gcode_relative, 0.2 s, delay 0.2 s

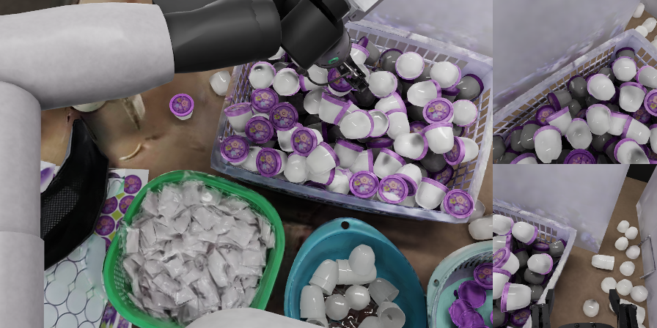R 475 -330 221, 80 19 -57, 26 -97 4, 70. L 537 -8 210, 34 -26 -91, -62 -79 -1, 55. Camera 114 54 900, 32 7 -94, 23 -97 0

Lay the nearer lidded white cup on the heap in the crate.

T2 G91 G1 X-5.7 Y7.1 Z21.7 A0.0 B0.1 C0.0 S54.9
